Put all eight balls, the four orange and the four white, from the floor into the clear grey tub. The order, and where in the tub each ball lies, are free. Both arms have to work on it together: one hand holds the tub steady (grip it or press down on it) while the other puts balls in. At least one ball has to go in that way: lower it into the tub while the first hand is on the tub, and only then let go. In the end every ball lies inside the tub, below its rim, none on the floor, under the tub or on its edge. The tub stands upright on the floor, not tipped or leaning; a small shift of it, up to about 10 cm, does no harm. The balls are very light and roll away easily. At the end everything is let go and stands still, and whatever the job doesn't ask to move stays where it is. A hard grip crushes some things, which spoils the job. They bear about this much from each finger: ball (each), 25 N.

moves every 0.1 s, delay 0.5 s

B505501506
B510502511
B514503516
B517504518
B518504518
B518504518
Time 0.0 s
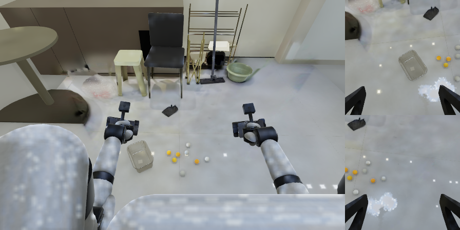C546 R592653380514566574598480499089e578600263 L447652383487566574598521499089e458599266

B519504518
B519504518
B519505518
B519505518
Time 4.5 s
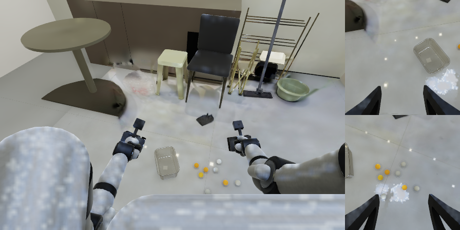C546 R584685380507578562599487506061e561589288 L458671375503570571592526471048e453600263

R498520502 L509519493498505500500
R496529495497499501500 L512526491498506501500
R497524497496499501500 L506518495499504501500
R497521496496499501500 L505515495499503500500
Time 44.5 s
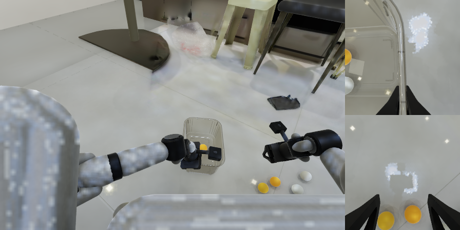C546 R600658342496591540599498514059e597595245 L520662333535594504485510402007e437585283

R529512486500510502500
R529512486500509501500
R529513486501509501500
R527512488501509502500
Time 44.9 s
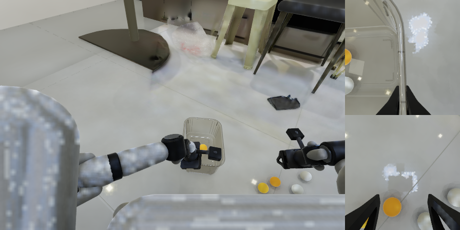C546 R612662338501591541600497503059e596596241 L520662333535594504485510402007e437585283

R523511489500508502500
R516508493500506501500
R512507497501504501500
R511508498501504501500
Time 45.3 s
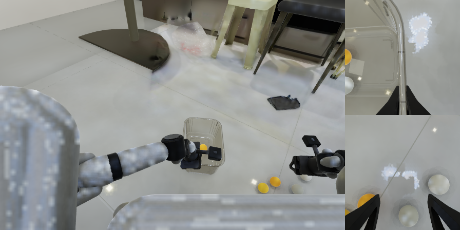C546 R626666332507591541599498488059e595597239 L520662333535594504485510402007e437585283

R510506499501504500500
R507503502
R507502502501502500500
R508503501501502500500
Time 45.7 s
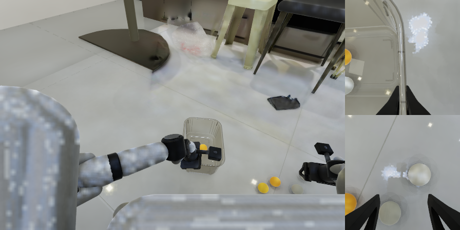C546 R633670327509591540598499480059e594597239 L520662333535594504485510402007e437585283

R507504502501502500500
R506504501501502500500
R504502502
R501501502
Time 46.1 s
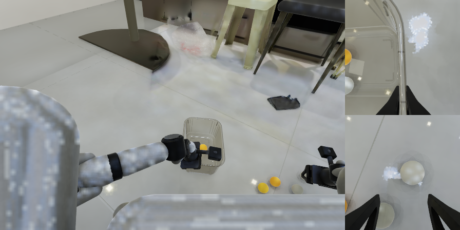C546 R636673326510591540597500476059e594598239 L520662333535594504485510402007e437585283

R500500503
R500499503
R500499503
R499500503
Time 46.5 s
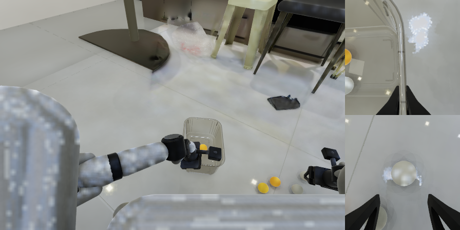C546 R639675325511591540596500473059e594598240 L520662333535594504485510402007e437585283

R499500502
hold
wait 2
R501507505
R502513509499501499500
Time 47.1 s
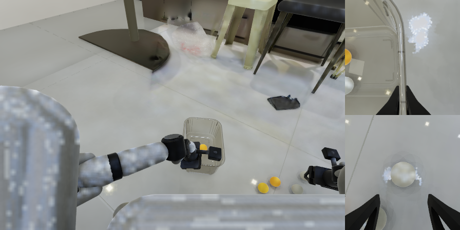C546 R640674326511591540596500473059e594598241 L520662333535594504485510402007e437585283

R502520513
R503522516
R505521514
R503517513
R501512510500500501495
R500510507500500501495
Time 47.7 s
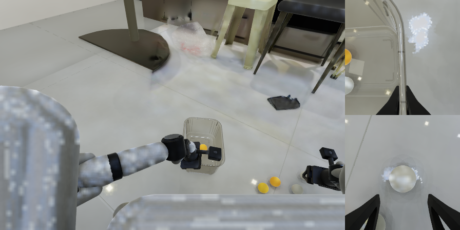C546 R640678328512591540596500472059e594598245 L520662333535594504485510402007e437585283

R501506504500500500492
R499503502500500500492
R499501501500500500492
R499501500500500500492
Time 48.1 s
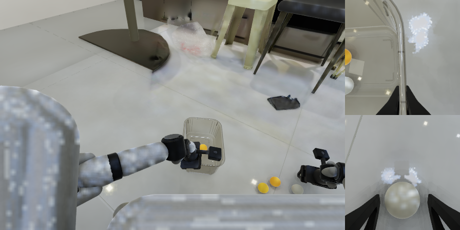C546 R642686332512591539596499471059e593597254 L520662333535594504485510402007e437585283

R499501500500500500492
R500502499500500500492
R500502500500500500492
R499501500500500500492
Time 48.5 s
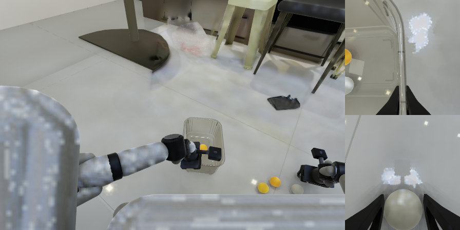C546 R642688334512591539596499471046e593596257 L520662333535594504485510402007e437585283

R499501500500500500492
R499502499500500500495
R500501500500500500495
R495485501500496500506
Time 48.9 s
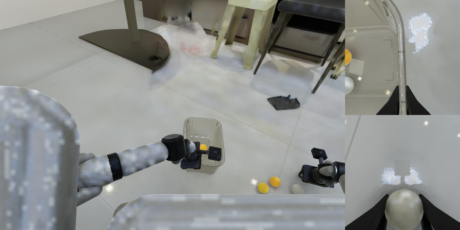C546 R642688334512591540596499471033e593596257 L520662333535594504485510402007e437585283

R490469502499492500500
R484458509499488499500
R481457512498487498500
R484476509499492500500
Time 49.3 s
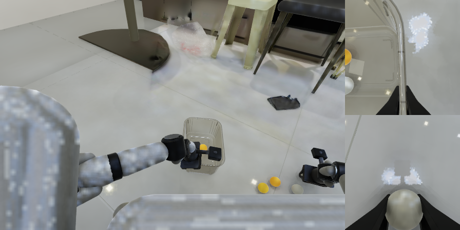C546 R642688334512591540596499471033e593596256 L520662333535594504485510402007e437585283

R497493501
R504504493
R504504494
R504503496
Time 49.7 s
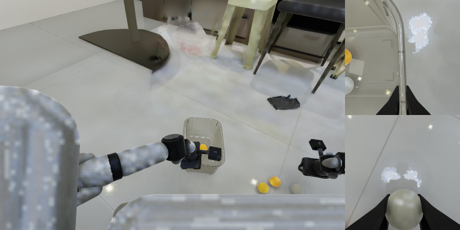C546 R635675338508591540599499484033e596595251 L520662333535594504485510402007e437585283

R503502496
R502501498
R501501499
hold
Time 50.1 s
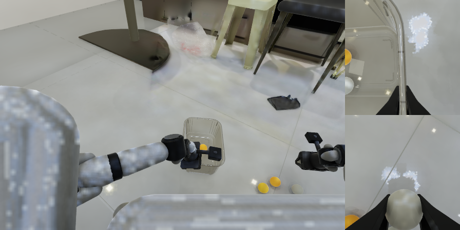C546 R632670340506591541599499489033e598594250 L520662333535594504485510402007e437585283

hold
R487493502500496500500
R475484504500492500500
R466483510500490500500
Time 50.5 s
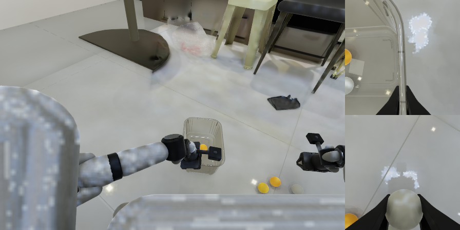C546 R633670340506591540599499488033e598593250 L520662333535594504485510402007e437585283

R467487510500491500500
R468492509500491499500
R465492511500490499500
R466493510499491499500
R468491511500491499500
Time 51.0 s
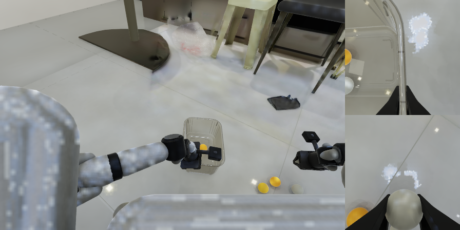C546 R626667340503592540600499495033e598593248 L520662333535594504485510402007e437585283

R469487515501491498500
R469486516501491498500
R469487515501491498500
R469488514501491498500
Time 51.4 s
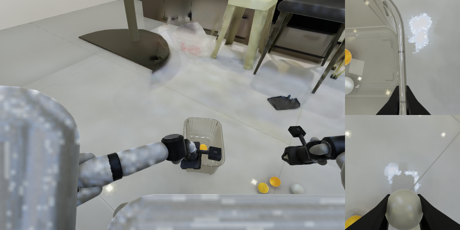C546 R613664343497592538600501507033e599592248 L520662333535594504485510402007e437585283

R468487514501491498500
R469487515502491498500
R469486516502491498500
R467487515501491498500
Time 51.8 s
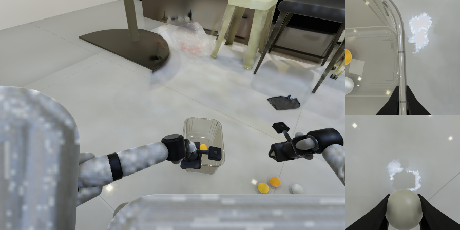C546 R599661346491593536598502519033e599592251 L520662333535594504485510402007e437585283

R467487516502491499500
R467486517502491499500
R466487516502491499500
R466488515502491499500
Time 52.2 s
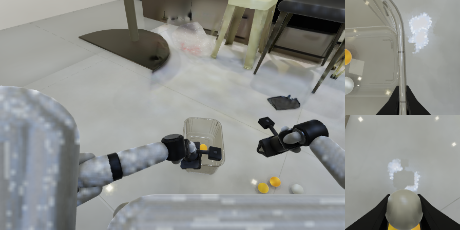C546 R587658349488593534595501531033e599590255 L520662333535594504485510402007e436585283

R467490515501492499500
R466492515501491500500
R466492515501491500500
R466492515501492500500
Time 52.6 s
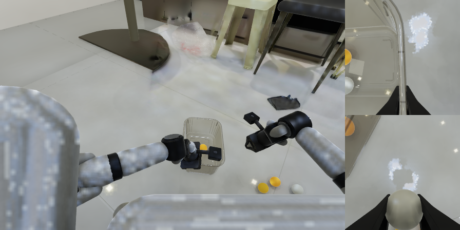C546 R574655353485594532590500543033e598589262 L520662333535594504485510402007e436585283

R465493516501491500500
R465494514501491500500
R466495515502491499500
R464497516502491499500
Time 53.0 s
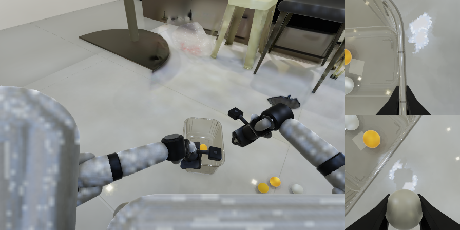C546 R560652357481594529584501554033e595587269 L520662333535594504485510402007e436585283

R463497515501491500500
R466505515501491501500
R469513516502490500500
R473517513501491500500
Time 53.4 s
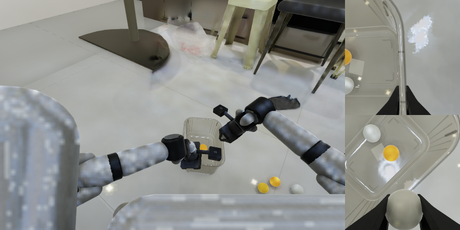C546 R546651361478594525577501564033e590585278 L520662333535594504485510402007e436585283

R478522510501494500500
R485526511502496500500
R487528507501497500500
R488530505
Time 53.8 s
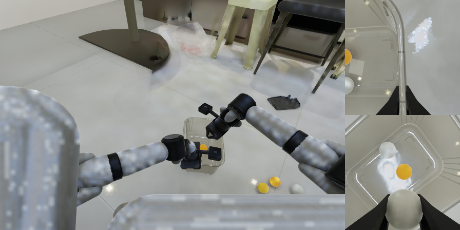C546 R535654365475594522569502572033e584584285 L520662333535594504485510402007e436585283

R488532506
R490529504
R491525502
R492516504
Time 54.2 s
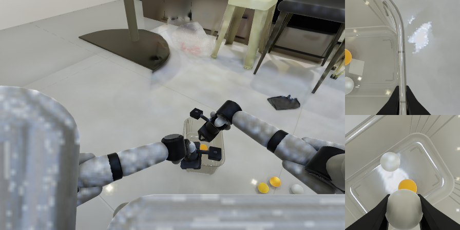C546 R529664368474594521565501576033e576584290 L520662333535594504485510402007e436585283

R492510505
R494505504501499500522
R496501502501500500522
R497499502501500500514
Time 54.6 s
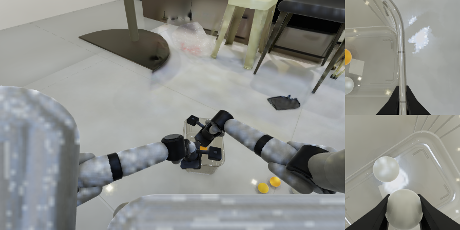C546 R526677370474594520564501577033e568587292 L520662333535594504485510402007e436585283

R498499502
R497499503
R497499503
R498499503
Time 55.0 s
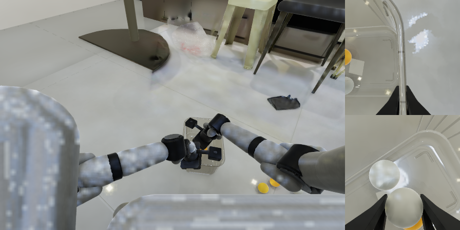C546 R525680370474594520564501577052e565587293 L520662333535594504485510402007e436585283

R501484500
R504468498
R508454495
R515447495
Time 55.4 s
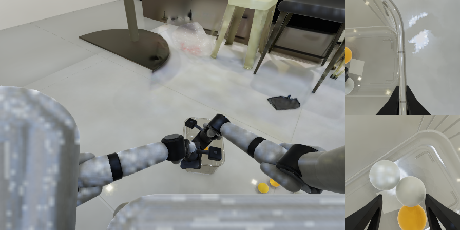C546 R525680370474594520564501577053e565587292 L520662333535594504485510402007e436585283

R524447492500504498507
R531453487499508498507
R538474484498510498500
R538494480497510498500
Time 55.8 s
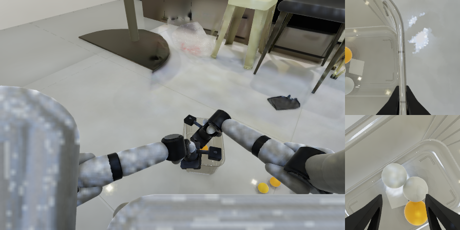C546 R523672368472594520564503577053e570587291 L520662333535594504485510402007e436585283

R534505475495509499500
R531506476496508499500e519503480
R533503482498508498500e518501481
R534504482498508498500
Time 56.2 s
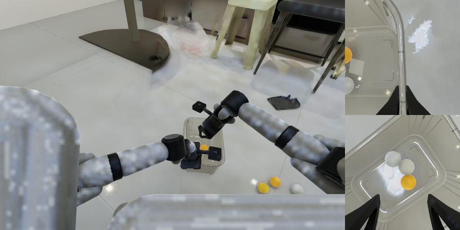C546 R534648366475594524570500571059e584583286 L520662333535594504485510402007e436585283

R533507480497509499500
R532510478496509499500
R531510479496508499500e514501481
R530510479497508499500e514498481
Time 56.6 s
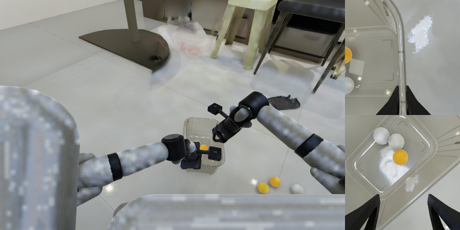C546 R547649358480595522579502562059e591584278 L520662333535594504485510402007e436585283

R533509481498508499500
R532509482498508499500
R530512481497508499500
R529512480497508499500
